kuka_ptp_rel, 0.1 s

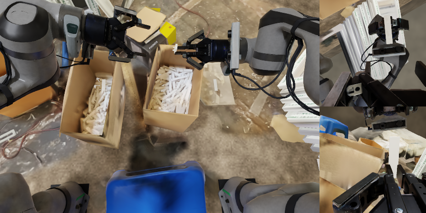R joints 14 3 -12 -131 93 93 24, 501 -97 382, 3 100 0, 92 -2 38, 14. L joints -64 -13 41 -124 -73 119 137, 470 7 471, -2 -95 -31, 87 -17 46, 74. Camera 127 -17 907, 31 -2 -95, -3 -100 1

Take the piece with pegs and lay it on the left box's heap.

R: PTP_REL {A1 0.08, A2 0.03, A3 -0.06, A4 0.02, A5 -0.02, A6 -0.02, A7 0.12}
R: GRIP(0.0)
L: PTP_REL {A1 -0.63, A2 0.80, A3 -0.17, A4 0.07, A5 -2.09, A6 0.56, A7 0.38}
L: GRIP(74.4)
